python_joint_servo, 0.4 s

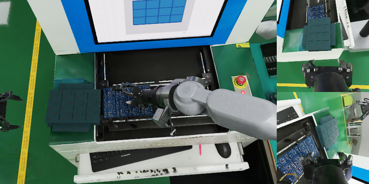R joints -116 -56 76 103 20 9 -11, 543 64 98, 37 70 -62, 29 54 79, 87. L joints 96 29 -58 -76 -47 -9 76, 500 406 105, 15 -37 -92, -98 5 -18, 87. Camera 153 32 958, 42 -4 -91, -9 -100 0
right.servo_j([-2.020, -0.973, 1.330, 1.798, 0.350, 0.150, -0.198])
right.gripper.move(0.087)
left.servo_j([1.684, 0.504, -1.006, -1.321, -0.817, -0.155, 1.326])
left.gripper.move(0.087)

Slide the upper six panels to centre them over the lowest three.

finish()
